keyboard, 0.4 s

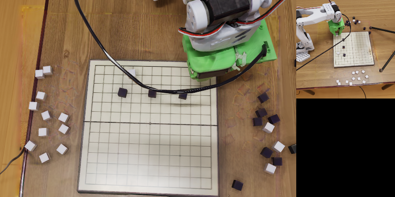R 52 364 124, 0 100 3, -15 -3 99, 10. Camera 417, -4 97 24, 100 4 0

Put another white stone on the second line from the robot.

> a22 f10 e5 x10
